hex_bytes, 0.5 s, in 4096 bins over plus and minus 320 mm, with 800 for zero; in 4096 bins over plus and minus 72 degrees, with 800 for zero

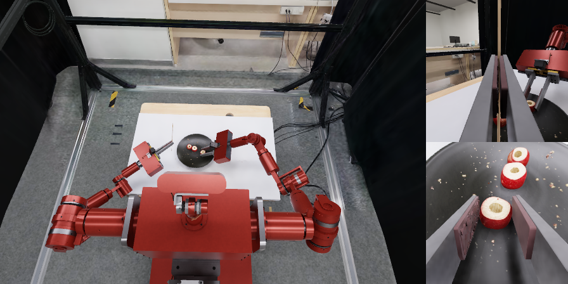R -30 1227 620, -77 63 7, 11 2 99, 30. L -190 1110 608, 81 -17 55, 56 0 -83, 1. Camera 1257, 1 87 49, 100 -2 0

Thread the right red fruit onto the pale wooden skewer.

92B7E275B807816816B74800800800800800800FFF
